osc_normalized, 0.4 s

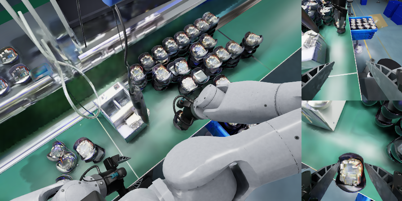R 178 -375 60, 28 13 -95, 41 -91 0, 62. L 125 -91 107, -6 -70 -71, -100 9 0, 81. Camera 45 -114 841, 32 -24 -92, -61 -79 -1

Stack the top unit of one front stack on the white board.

[-0.001, -0.003, 0.005, 0.004, -0.001, -0.001, -0.82, 0.000, -0.001, 0.000, 0.000, 0.000, 0.000, -1.00]
